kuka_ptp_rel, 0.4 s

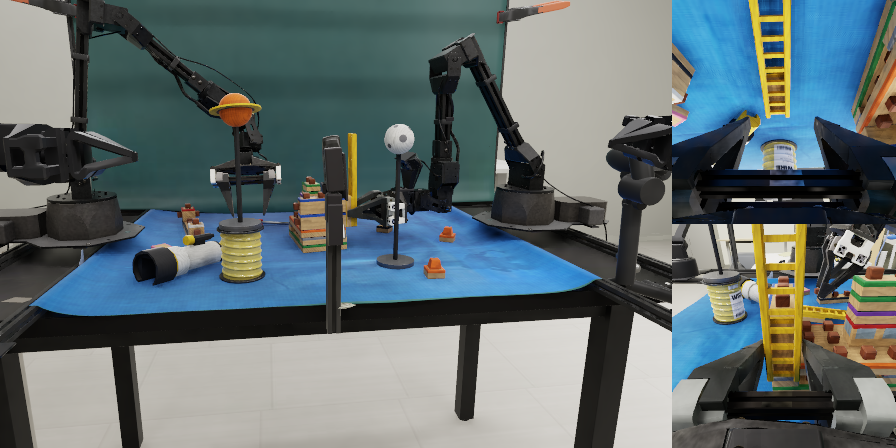R joints 1 32 59 -5 -91 0, -26 -65 83, -11 99 -1, 99 11 -1, 31. L joints 18 7 31 -25 58 -58, 27 149 76, -36 -4 -93, 1 -100 4, 56. Camera -979 107 274, 96 -14 -22, -15 -99 0

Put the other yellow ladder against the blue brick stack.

R: GRIP(19.9)
L: PTP_REL {A1 0.01, A2 0.29, A3 -0.25, A4 -0.09, A5 0.15, A6 -0.13}
L: GRIP(56.4)
